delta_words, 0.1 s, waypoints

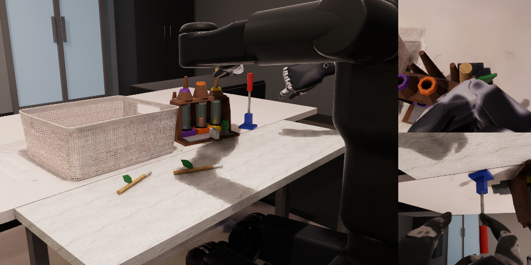R 272 233 1194, -37 65 67, -87 0 -49, 34, tips 7 92 171, 8 147 180, -12 101 122, -23 102 122, -37 101 124. L 58 173 1226, -53 65 54, 71 -1 71, 8, tips 29 116 161, 30 150 165, 30 111 106, 50 114 101, 65 118 97. Camera 357, 0 28 96, 100 0 0

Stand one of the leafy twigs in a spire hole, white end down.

R tipaway 0 open 6t500502499i500499500 L right 1 down 7 near 1 tipaway 0 close 8t500500500
